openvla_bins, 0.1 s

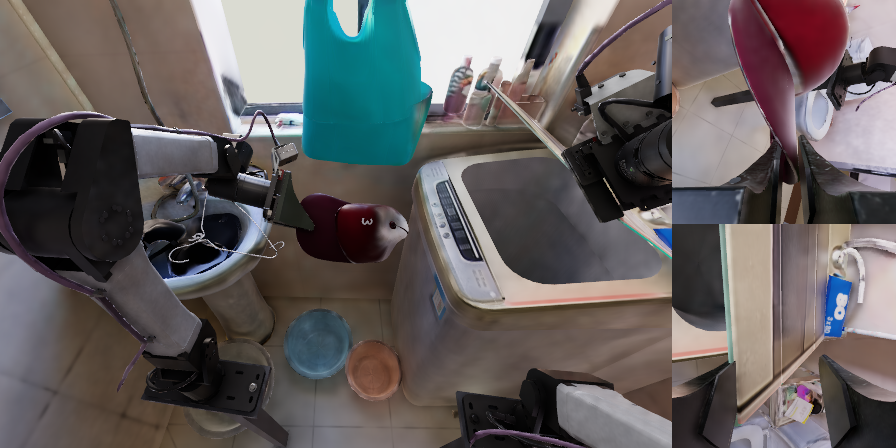R 397 -38 381, 47 -2 88, 81 -40 -44, 61. L -57 -1 568, 95 24 22, 25 -12 -96, 12. Camera 1034, -3 -69 -73

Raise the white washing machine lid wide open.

133 124 124 133 128 130 176 128 128 128 128 128 128 0
